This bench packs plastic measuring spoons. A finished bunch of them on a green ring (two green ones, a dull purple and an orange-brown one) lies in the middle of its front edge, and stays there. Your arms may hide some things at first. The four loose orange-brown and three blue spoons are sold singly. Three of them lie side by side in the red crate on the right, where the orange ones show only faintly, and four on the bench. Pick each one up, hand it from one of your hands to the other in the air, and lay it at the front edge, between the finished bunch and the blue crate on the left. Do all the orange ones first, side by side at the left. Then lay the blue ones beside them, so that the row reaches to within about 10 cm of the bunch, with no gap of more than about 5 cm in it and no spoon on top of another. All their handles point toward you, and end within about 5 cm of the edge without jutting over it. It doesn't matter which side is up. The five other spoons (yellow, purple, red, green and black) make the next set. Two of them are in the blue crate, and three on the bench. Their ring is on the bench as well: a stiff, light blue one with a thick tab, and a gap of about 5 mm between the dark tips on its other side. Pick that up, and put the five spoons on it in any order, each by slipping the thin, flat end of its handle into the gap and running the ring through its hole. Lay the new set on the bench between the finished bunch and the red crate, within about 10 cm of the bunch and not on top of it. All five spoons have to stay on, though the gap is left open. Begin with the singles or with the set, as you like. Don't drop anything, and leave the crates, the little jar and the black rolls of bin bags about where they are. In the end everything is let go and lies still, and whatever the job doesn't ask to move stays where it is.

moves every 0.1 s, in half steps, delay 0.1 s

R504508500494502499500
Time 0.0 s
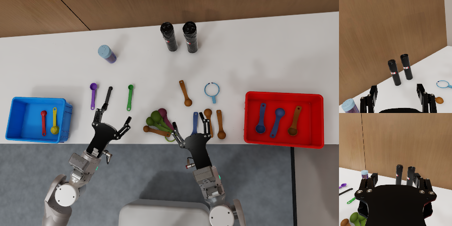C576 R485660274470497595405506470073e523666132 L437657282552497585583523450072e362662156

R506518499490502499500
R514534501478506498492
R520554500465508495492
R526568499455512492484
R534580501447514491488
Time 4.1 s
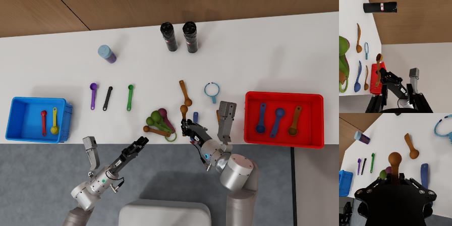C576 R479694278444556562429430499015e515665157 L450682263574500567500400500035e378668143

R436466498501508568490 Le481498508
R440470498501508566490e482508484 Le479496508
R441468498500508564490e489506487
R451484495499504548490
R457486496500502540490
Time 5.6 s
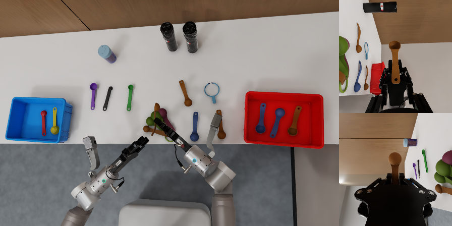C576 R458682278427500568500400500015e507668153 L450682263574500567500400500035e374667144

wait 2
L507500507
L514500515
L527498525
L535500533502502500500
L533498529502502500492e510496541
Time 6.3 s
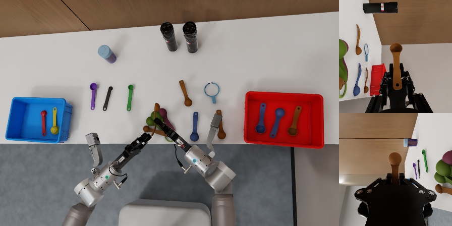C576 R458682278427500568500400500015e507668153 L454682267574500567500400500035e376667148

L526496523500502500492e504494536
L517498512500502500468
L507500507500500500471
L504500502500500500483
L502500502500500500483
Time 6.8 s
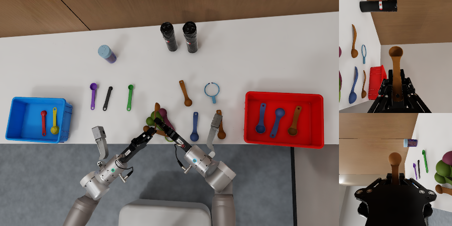C576 R458682278427500568500400500015e507668153 L458682271575499566500400499017e377667154

L502500500500500500483
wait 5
R498502500500498500522
R498502500500498500522
R500500502500500500517
R505496506
R504498504
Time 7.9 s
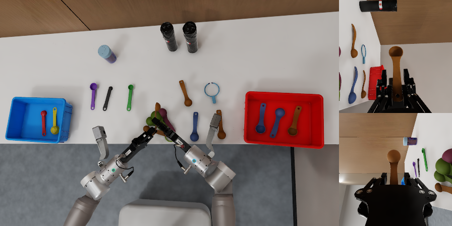C576 R457682277426500567500400500036e507668153 L458682271575499566500400499017e377667154

R502498502
hold
R506498501
R508498499
R532502495500500496500 L500500496
R553504491499498492500 L499500492
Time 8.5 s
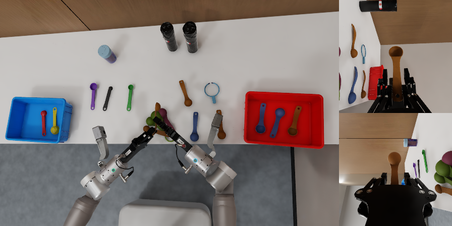C576 R459681277427500568500400500036e509667154 L458682271575499566500400499017e377667154

R555522511503494466500e562484518 L482506480501498508490
R544536534504490441500e569472545 L465512469502498516490e455496470
R531532549505486429500 L434522480501498532490e433490477
R523530554505484429500 L413530495503498548490
R519528554507484429500 L388530507506496558490
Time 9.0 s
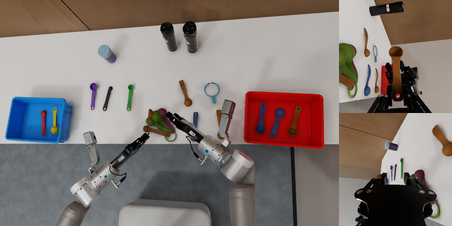C576 R470689284428531562458410496036e520662162 L449685266573512567518402499017e368665149

R520528556507484429500 L378532508506496564490
R518528557505484429495 L374532509507496566490
R520528556505484429495 L374532507507496566490
R518526555505484429495 L374532507507496566490
R518528555505484429500 L374532507506496564490
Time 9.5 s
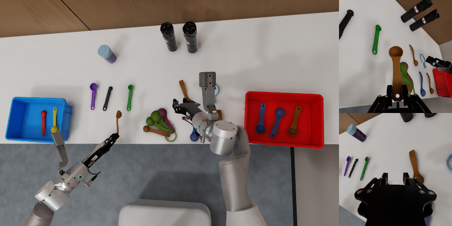C576 R476698298454569556412455483031e522650181 L417695269552547571571429496017e350658148

R511522547504486441500 L380532506506496564490
R510518539503490451500 L382534506504496564490
R509514525503494466500 L398528504504498556490
R504508516502496480500 L410524505505498548490
R505506508501498490500 L430520503504498538490
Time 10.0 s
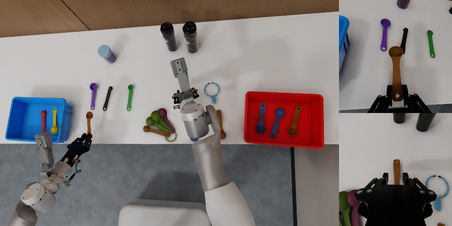C576 R479704307483581555404498473030e514639194 L386703270517563576598478497017e339650149

L446518503501498528490
L464512504500498520490
L472508503501500514490
L488504501501500508490
L496502500e506506497
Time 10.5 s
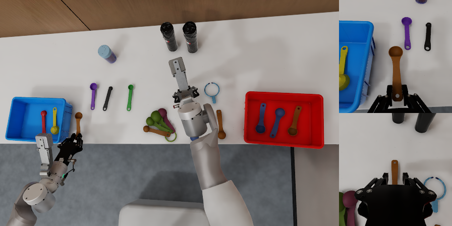C576 R480704308485582556404500473030e513638195 L375706271502564577600500498017e337648150

hold
hold
hold
hold
R497510506 L502514500
R493520513 L502524500
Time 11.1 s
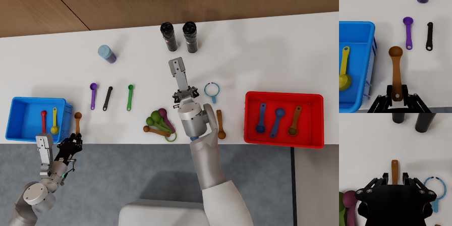C576 R479704308485582556404500473030e512638195 L375707271501564577600501498017e338649150

R493532515 L502534498
R496540517 L502536498
R501538508 L502526500498502498514
R502528502 L502512500500502498509
R502518500498500500471 L500502502500500500506
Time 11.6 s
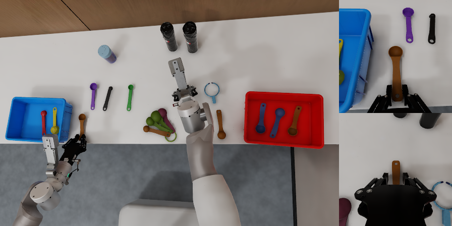C576 R478713311484582556404500472030e504634199 L375713271502564577600500497023e339650150

R500508500498500500471
R504504500500500500484 L500498498
R504504498500500500486 L500492498
R504504498500500500486 L501468490
R502504498498500500486 L500448484502502502500
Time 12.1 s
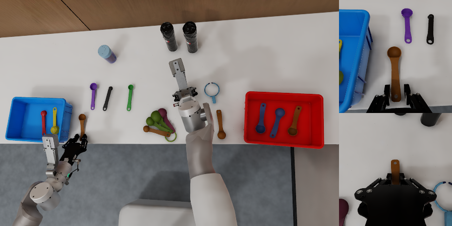C576 R478714311484582555404500472015e503633200 L376712270503564576600499497026e338649150

R502494496 L535442486508524499500
R501482494500498498490 L567448489512542497500
R494464480504482498490 L592458493516554498500
R486454465506468497490 L606466497518562498500
R482454441508452497490 L609468501518566496500
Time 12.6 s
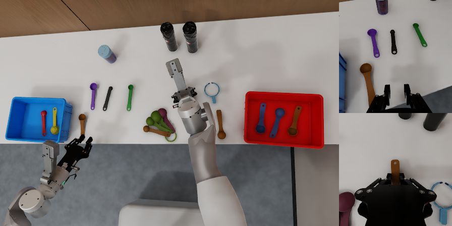C576 R477709309480582554407501464015e511635197 L393699267531556577593499464026e332643150

R475454426508438495490 L605468504518566496500
R478460418509432493490 L605466506518564498505
R478458420511432493490 L609464507520562496505
R480458422509432491490 L613460509520564494505
R476456422509430493490 L611462509520564496500
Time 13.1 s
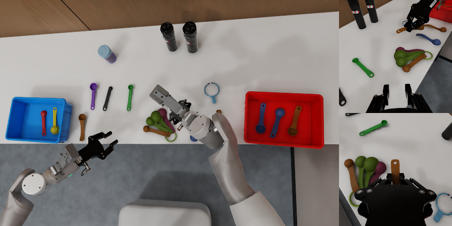C576 R469698289455579541442509419015e533632190 L422691266574543551555505416030e336641164

R479456428511434493490 L600464512518556496500
R483460431509440493490 L592468511516550496500
R484466445508452495490 L571474511514540497500
R488470459508462495490 L557478510510530497500
R491480471504474498490 L537486508506520499500
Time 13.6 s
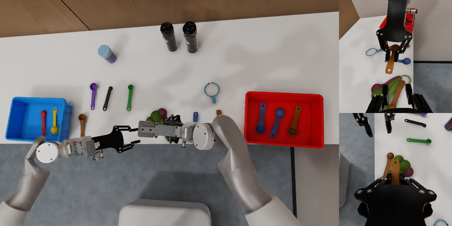C576 R464689270442580519493518402015e541624189 L445684266592535517511517402032e351642183

R494486484502484500490 L529490505504514500500
R499494494502492500490 L512496503502506500500
R502496500 L504498502
R502498502
hold
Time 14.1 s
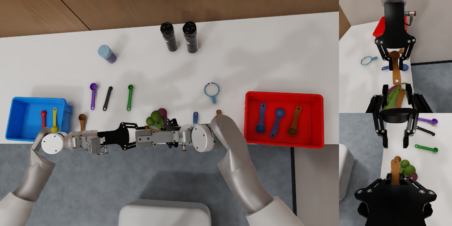C576 R462687267441580514504520402015e542622190 L450683266593534510503519402032e357641189

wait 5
L510504503
L520506504502498500500
L536510502
L546516499502496500500
L544516500500498500496
L536512496
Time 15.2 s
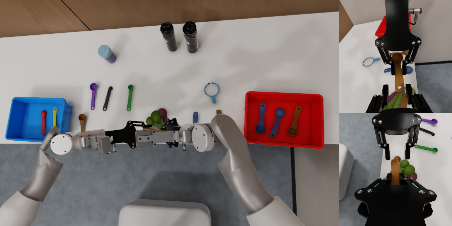C576 R462687267441580514504520402015e542622190 L456685268593534513506521402031e360642190

L522506500500500500469
L512502499500500500471
L504500500500500498483
L504500500500500498483
L504500500500500500483
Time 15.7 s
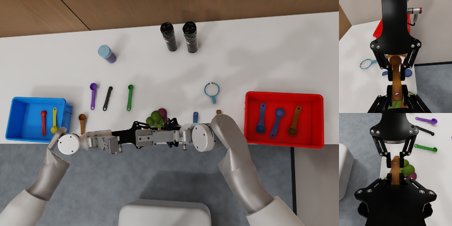C576 R463687268441580514504520402015e542622190 L460687268593534513506521402017e363643191

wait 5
R498498498500500500522
R498498498500500500522
R500500500500500500517
R504502504
R504502504
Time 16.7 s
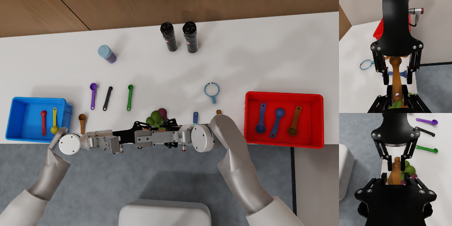C576 R462686267441579513504520402036e542622190 L461686268593534513506521402017e363643191

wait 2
R502496500
R502494500
R508472495500504500500 L492500499
R515450492500506500500 L486500497
R538470502498532502500 L460506500498490498490
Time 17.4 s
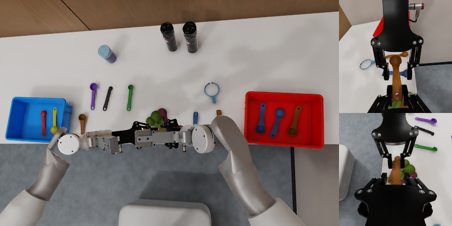C576 R463684266442580514502519402036e544622188 L460686268593535513505521402017e362643189

R559504510494558505500 L440508500496480496490
R569536505491566507500 L412524503494460497490
R567546505493568507500 L398532502494444497490
R567550505491568507500 L385542493489436495490
R567550503491568507500 L381542492487432493490
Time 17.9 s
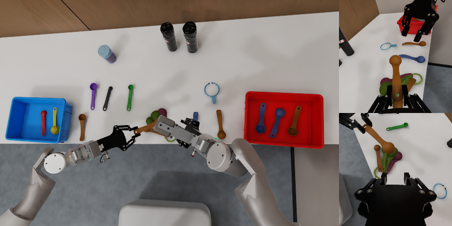C576 R481688271455579543443512419036e551629175 L437690271582532548545515412017e347646172

R567550507491570507495 L376544490487432495490
R563552506491570507495 L378544490489432495490
R557550504491566509495 L381544492489432493490
R555548505491564509500 L381544492489432493490
R549542505493554507500 L393538493489436493490e520528438
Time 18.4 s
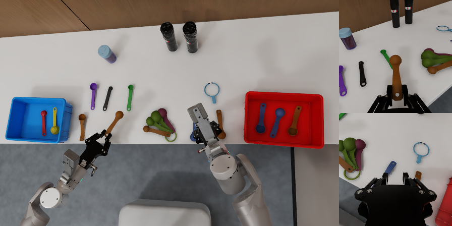C576 R497698275482580557407505463031e547643166 L407699271544533583587506451017e339649152

R534536503493544507500 L407534493489442493490e531532451
R524524502494530505500 L427526495493456495490
R512516501498518504500e494504501 L443520498496466496490
R508508499500510502500e510490503 L460514498496476496490
R508502499 L474512499498484496490
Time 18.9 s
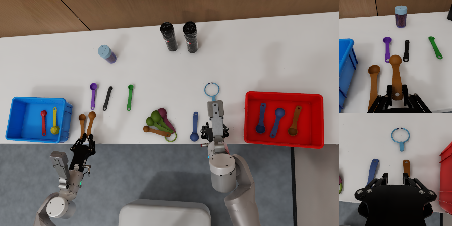C576 R504704275495582557400500493030e539652163 L387705271508538592600501491017e343654143

R504498502 L484506500500490500490
L494504499
R502498502
hold
hold
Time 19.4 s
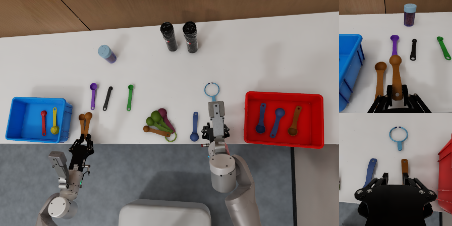C576 R505704275496582557400500493030e540651164 L384706271503538592600500497017e345656142

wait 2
R509506507 L498514500498500500490
R517512512 L498526500
R528526517 L500530500
R532536523 L504530500
R525538514 L504520502498502498514
R513534505e503492510 L504508502500502498509
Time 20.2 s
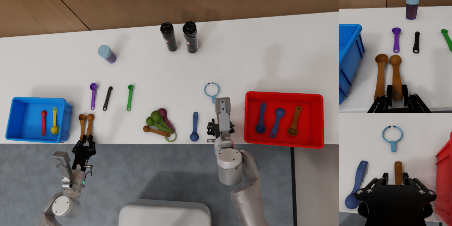C576 R511710280496581558400500493030e541650166 L384713270503540592600500497019e347657142

R502524500498498500484 L502500502500500500507
R502514500498498498484
R504506502500500498477 L504490498
R500504500500500500485 L503482494
R498504498500500500486 L511458485502508500500
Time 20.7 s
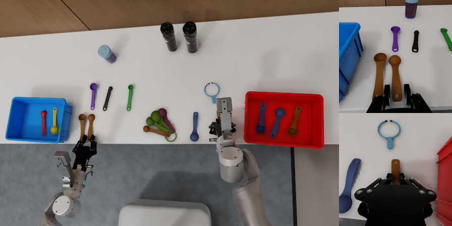C576 R511714280496582557400501493015e541649167 L384712270503540592600500497026e346656143

R498504498500500500486 L520440476502516502500
R498500498498500500486 L557442484506538503500
R498496496 L592454495508560503500
R485476495500488500490 L603458502509568505500
R475456494504478500490 L601456506511568507500
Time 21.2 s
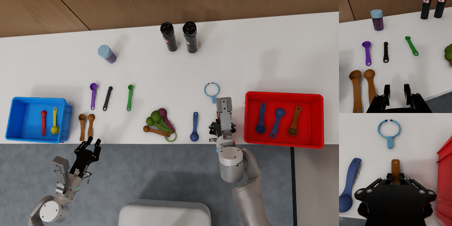C576 R510713279495582557400500491015e542648167 L399701266533537587593502464026e338650144

R457446492508460495490 L603456508513570507500
R439450488507444493490 L605458510513570507500
R430456485507434493490 L602456514511568507505
R428456485509432493490 L608452513511570505505
R430458485509432491490 L600452514513564505505
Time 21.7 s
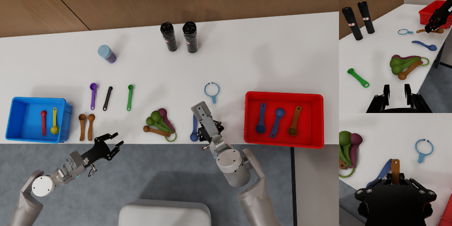C576 R495702276472580553415505447015e550638170 L428692265579534551551511415029e339646163

R428460485507432493490 L592456515513558505500
R430460487507432493490 L576464513508548503500
R428460487509432493490 L561468512506538503500
R426460487509434493490 L541480508504524502500
R431462489509438493490 L529484507504516502500
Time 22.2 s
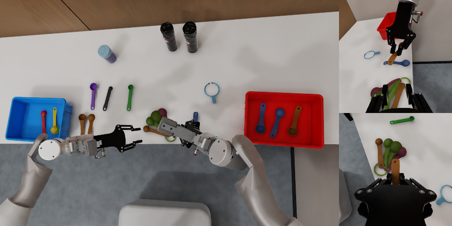C576 R475693270448579532465514408015e550626180 L447684266593534514509518402032e353643185

R443468494508450495490 L512494503502508502500
R453474495506460495490 L506494503
R470484497504474498490
R480488500502484500490
R494496501500492498490
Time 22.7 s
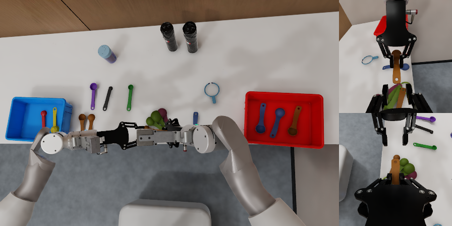C576 R463687267441580515502519402015e543621189 L450683267593535510504519402032e357642188

R496498502
hold
hold
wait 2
L510504499
L518508500
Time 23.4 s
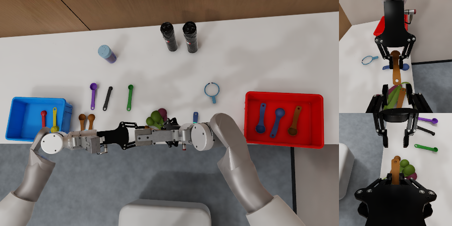C576 R463686267442580513504519402015e542621191 L450683267593535510504519402032e358642189

L532514503
L543518506
L541514504500500498495
L534510503500500498495
L518508502500500500469
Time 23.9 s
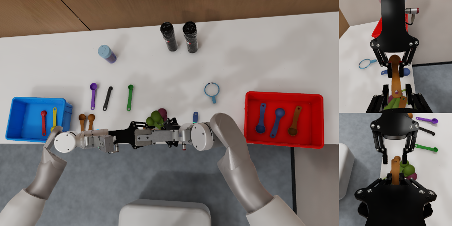C576 R462686268442580513504519402015e542621191 L458686267594534510504519402030e363643191

L510504501500500500471
L502502502500500502483
L500500500500500502483
L500500500500500500483
hold
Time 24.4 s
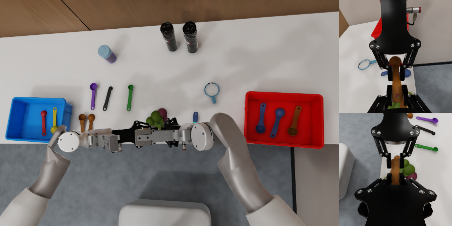C576 R463686268442580513504519402015e542621191 L460687268593534510504519402017e365643191

hold
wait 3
R500500498500500502522
R500500498500500500522
R500500498500500500518
R502502500
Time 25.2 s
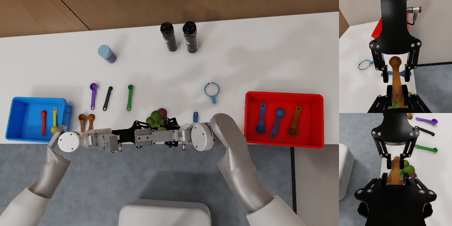C576 R462686267441580513504519402034e542621190 L460687268593534510504519402017e365643191

hold
hold
hold
R502498500
R502496500
R506476495 L494500499
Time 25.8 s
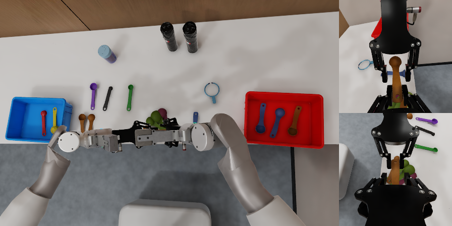C576 R463686267441580513504519402036e543620190 L460687268593534510504519402017e365643191

R509456491500502500500 L488500499
R540458496500520502500 L462504502498490500490
R568472497498536502500 L442506502498480498490
R600500498494552503500 L418522502496460496490
R612516499494562505500 L408530503492444497490
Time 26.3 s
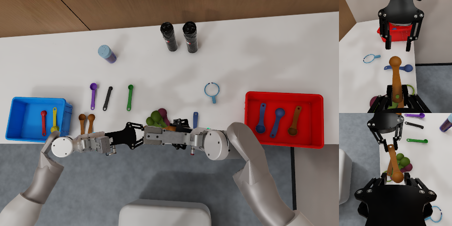C576 R476679267445579526478517404036e552619180 L450687270591532525520518404017e356645182

R624528496492568505500 L397540494490436497490
R622528494492566505500 L397538492491434495490
R622528494492566505500 L396542488489434493490
R622528496492566505500 L397542492489432493490
R622530494492566503500 L399540492489432495490
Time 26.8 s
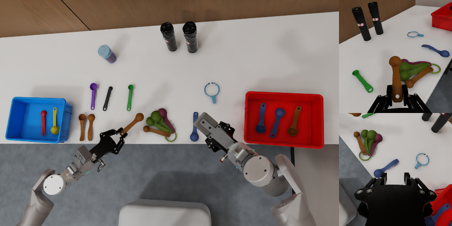C576 R505684268463579549429510431036e562621163 L425695271566532569570509429017e343650160

R620530496492566505500e507526451 L401540492489432495490
R618528496492566505500e500530460 L411534493491438493490
R620530494492568505500 L417532494491442493490
R618532496492566505500 L433526497493452495490
R616532498492564505500 L451518497496464496490e538526474
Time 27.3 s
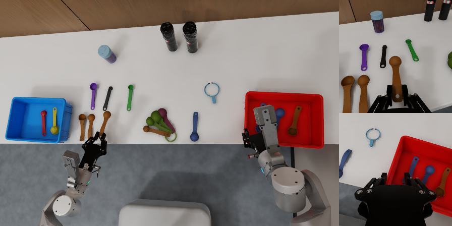C576 R538691268495582558401504486036e564626154 L400704271519536591598502479017e346656145

R600532500494558505500 L466512499498476496490
R588536499496550504500 L476510498498482496490
R564540500496538504494 L486504499498490500490
R548540499496528504494
R526530501498518502494
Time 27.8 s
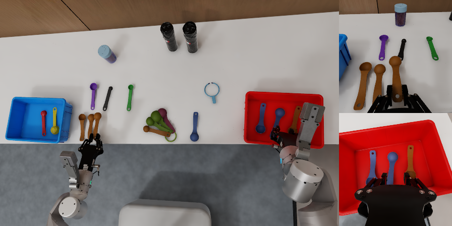C576 R562701268518584550406500533031e560633155 L394707271504538592600499496017e352660142

R518520502500510500500
R504510502
hold
R496502500
hold
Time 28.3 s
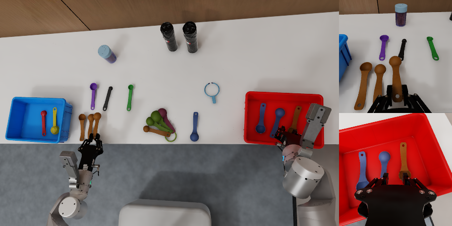C576 R565703268520584550407500537029e559635156 L393706271503538592600500496017e352660142

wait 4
R509504509 L500512500
R518508516 L500524500
R533512533 L504534498
R547516546 L506536497
R544522542 L504524500500502498514
R536526535 L504512500500502498509
